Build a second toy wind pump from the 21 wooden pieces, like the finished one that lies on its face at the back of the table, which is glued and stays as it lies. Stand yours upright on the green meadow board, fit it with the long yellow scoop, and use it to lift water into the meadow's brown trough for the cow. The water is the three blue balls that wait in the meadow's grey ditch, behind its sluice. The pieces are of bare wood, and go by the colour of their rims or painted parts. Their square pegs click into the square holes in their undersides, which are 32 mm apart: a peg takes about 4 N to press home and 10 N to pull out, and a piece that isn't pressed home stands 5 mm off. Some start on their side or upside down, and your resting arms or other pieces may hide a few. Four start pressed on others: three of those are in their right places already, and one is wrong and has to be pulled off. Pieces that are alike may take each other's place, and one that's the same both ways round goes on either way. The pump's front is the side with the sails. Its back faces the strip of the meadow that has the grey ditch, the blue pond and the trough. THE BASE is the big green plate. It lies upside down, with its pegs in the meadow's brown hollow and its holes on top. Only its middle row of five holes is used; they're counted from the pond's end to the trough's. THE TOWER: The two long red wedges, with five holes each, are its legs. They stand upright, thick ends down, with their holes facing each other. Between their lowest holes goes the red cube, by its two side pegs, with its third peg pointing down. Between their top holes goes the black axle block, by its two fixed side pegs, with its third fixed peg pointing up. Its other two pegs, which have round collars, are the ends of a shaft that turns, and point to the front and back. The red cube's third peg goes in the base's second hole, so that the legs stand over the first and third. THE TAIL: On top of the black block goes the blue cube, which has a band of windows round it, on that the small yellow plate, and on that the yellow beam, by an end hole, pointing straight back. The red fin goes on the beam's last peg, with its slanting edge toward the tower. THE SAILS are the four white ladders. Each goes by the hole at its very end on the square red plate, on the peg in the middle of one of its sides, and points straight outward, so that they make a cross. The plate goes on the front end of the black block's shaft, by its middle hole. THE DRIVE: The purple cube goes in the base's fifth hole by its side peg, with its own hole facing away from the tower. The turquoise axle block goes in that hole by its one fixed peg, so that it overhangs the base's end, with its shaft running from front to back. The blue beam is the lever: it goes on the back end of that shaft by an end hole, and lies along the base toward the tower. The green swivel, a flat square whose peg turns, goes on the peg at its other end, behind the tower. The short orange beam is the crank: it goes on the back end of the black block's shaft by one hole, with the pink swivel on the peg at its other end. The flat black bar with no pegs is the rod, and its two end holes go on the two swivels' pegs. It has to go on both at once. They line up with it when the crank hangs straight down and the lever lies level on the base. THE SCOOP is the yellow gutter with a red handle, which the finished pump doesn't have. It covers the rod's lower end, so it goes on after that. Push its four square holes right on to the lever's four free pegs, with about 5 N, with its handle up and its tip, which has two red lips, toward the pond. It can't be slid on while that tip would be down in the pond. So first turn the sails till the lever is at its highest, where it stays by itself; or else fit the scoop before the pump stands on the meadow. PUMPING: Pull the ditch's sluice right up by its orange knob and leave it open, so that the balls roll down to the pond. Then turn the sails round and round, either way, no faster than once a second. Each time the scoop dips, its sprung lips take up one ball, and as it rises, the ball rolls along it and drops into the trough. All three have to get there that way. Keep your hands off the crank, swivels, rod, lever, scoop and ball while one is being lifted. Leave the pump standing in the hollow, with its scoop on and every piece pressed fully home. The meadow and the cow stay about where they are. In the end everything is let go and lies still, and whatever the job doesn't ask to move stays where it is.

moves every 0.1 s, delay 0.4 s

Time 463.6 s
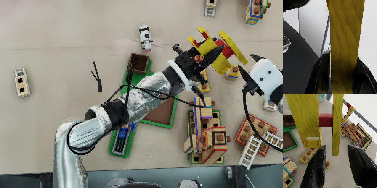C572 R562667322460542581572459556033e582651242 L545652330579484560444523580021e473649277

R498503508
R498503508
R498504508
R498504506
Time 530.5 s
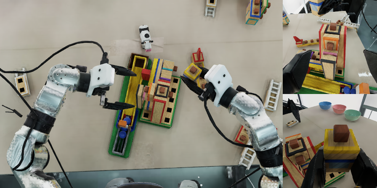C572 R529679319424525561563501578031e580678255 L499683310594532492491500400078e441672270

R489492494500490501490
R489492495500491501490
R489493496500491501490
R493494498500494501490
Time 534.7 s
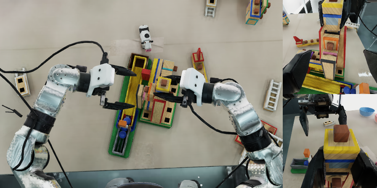C572 R513679310405523522523501597031e574679263 L499683310594532492491500400078e441672270

R501510499497501498490
R501510499497501498490
R501510499497501498490
R501510500497501498490
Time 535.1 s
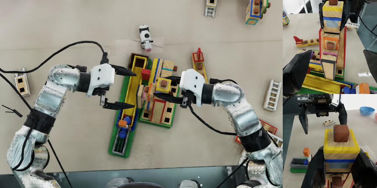C572 R513680310405523522523501597031e574679263 L499683310594532492491500400078e441672270

R501510500497501498490
R501510499497501498490
R501510500497501498490
R501510500497501498490
R501510499496501498490
R501510499496501498490
R501504500498500499490
R500499500500500500490
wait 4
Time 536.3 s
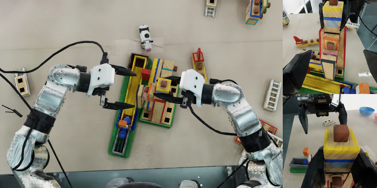C572 R513680310405523522523501597031e574679263 L499683310594532492491500400078e441672270

R500500500500500500521
R500500500500500500521
R500500500500500500516
hold
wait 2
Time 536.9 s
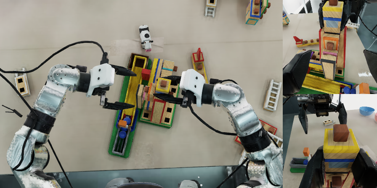C572 R513680310405523522523501597034e574679263 L499683310594532492491500400078e441672270

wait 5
R500500500500500500505
R500500500500500500505
hold
hold
hold
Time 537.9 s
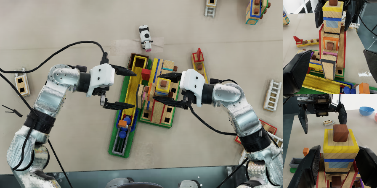C572 R513680310405523522523501597050e574679263 L499683310594532492491500400078e441672270

hold
R510491498500501500500 L497501500500498500500
R519481496500502500500 L496501499500497500500
R530483495498506500500 L495500498500496499500
R535490496497510500500 L496498498500496498500
R530496497498510500500 L497498499500497498500
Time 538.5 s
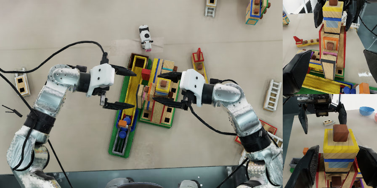C572 R514680310406524523524501597054e575679262 L499683310594532492491500400078e441672270

R529499499499511500500 L497498499500497499500
R532504501499514500500 L496498499500497499500
R529503502499512499500 L496499498
R528503503500513499500 L496499498500497499500
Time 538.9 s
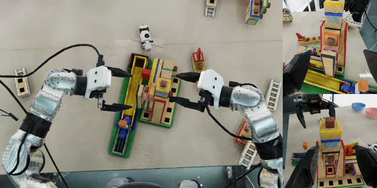C572 R525677309409527531533503594054e580675257 L497684310595532497496501400078e439672267

R531507504499515499500 L494499498500495499500
R525507503499513499500 L495498498500496499500
R523507505500514499500 L495498498500496498500
R525512506499517498500 L494498498500495498500
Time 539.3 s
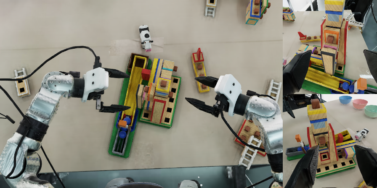C572 R535680309416530544547505588054e583674249 L496685310595532500500501400078e437672266

R526518508498519498500 L492499498500494498500
R523517509499520497500 L493498498500495498500
R519520510498520497500 L493498498500495499500
R516523510497521497500 L492498498501494499500
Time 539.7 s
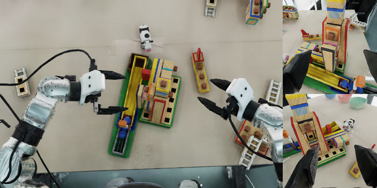C572 R544685311426534558563506578054e585673243 L494685309595532506506501400078e435672263

R510526511497521498500 L493498498501494499500
R506532510495521497500 L494498498500495498500
R502535511495520497500 L495497498501496498500
R499533511495519497500 L494498499500496498500
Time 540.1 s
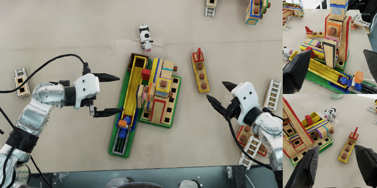C572 R551693314444539573580505559054e585675240 L491685309594532512513501401078e432672259

R499525506496512497500 L496498499501497499500
R500522505496510496500 L496498499500497499500
R501520505497510496500 L496498499500497499500
R499520506497510497500 L496499499500497499500
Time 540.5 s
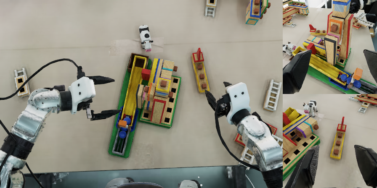C572 R552702319465543583593505537054e583682241 L488686308593532518519501402078e430671256

R502515503498507497500 L498498500
R501512503498504498500 L498498500
R501510503499503498500 L498498500
R500510503499503499500 L498498500500498499500
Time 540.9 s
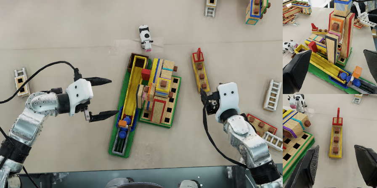C572 R550709322477546586597504523054e580687244 L487686308592532521522501403078e429671254

R501510503 L497499500
R500509504500502499500 L498499500
R500508504500502498500 L498499500
R499507503 L498499500500499499500
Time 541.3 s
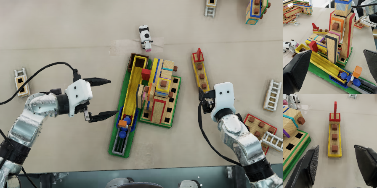C572 R550713324483548586598503518054e578690246 L486686308592532523523501403078e428670253

R500504502 L498499500
R500502501 L498498500
L499498500
hold
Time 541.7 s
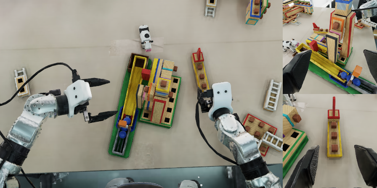C572 R550716325486549586599502515054e577692247 L486686307592532523524501403078e428670253

hold
hold
hold
hold
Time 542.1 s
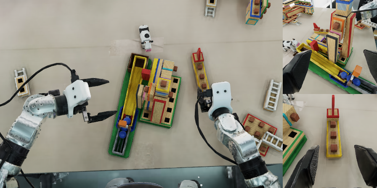C572 R550717325487549586599502514054e576692247 L486686307592531524525501403078e428670252

R498509505
R498516509
R499519510500501500500
R501515507
R500512506
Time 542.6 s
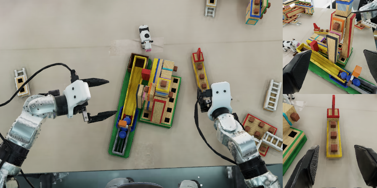C572 R550717325487549586599501515054e576692247 L486685307592531524525501403078e428670252

R500510505
R500509505
R500509504
R500508504
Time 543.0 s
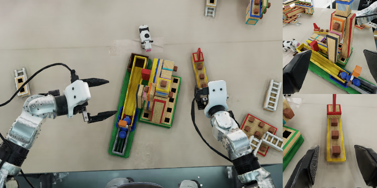C572 R549723329488548587599501513054e573695249 L486686307592531524525501403078e428670252

R499508504
R499507504
R499505502
R500503500
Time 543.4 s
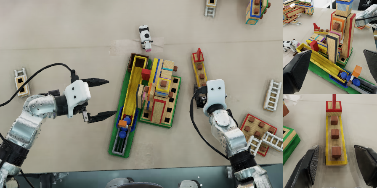C572 R549726331488549587599501513054e571696251 L486685307592531524525501403078e428670252

hold
hold
hold
R499501500500500500460
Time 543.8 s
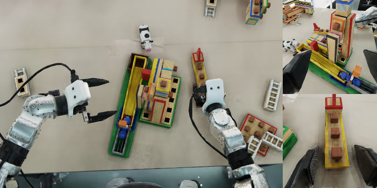C572 R549728332488549587599501513054e570696252 L486685307592531524525501403078e428670252

R499501500500500500460
R499500500500500500460
R500500500500500500469
R500500500500500500469
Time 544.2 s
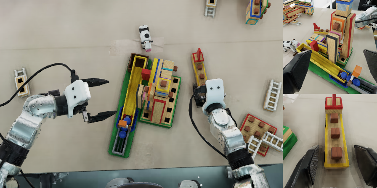C572 R549728332488548587599501513047e570696252 L486685307592531524525501403078e428670252

R500500500500500500469
R499485500
R498471500500499500490
R489455504501494501490
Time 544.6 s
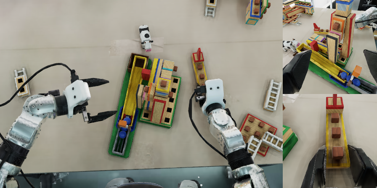C572 R549728332488548587599501513031e570696252 L486685307592531524525501403078e428670252

R481447507503489502490
R473446508503484503490
R468448507502481503490
R466451506502479503490
R467454503501479502490
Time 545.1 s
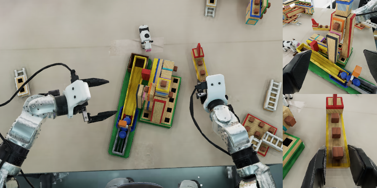C572 R547718332485548586598499518031e573692254 L486685307592531524525501403078e428670252

R469459499500479501490
R471462496500479501490
R473464493499479501490
R474463491499479500490
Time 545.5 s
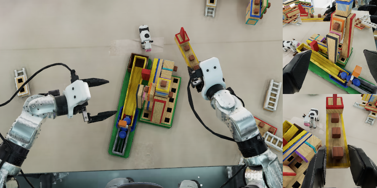C572 R536698335464544582591499541031e574684261 L486685307592531524525501403078e428670252

R477464488499480499490
R479465485499480498490
R482465480498480498490
R483465478498480498490
